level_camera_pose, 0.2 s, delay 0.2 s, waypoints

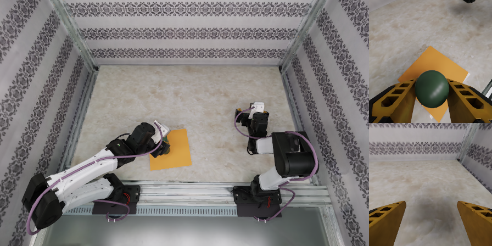R 316 852 532, 11 37 92, 99 -1 -11, 93. L -102 815 361, 48 73 49, 72 1 -70, 45. Camera 931, -1 88 48, 100 1 0
R579713383511537592599499489093 L475704340548573549572501430045

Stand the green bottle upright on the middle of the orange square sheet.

L475706339548574548570501428025
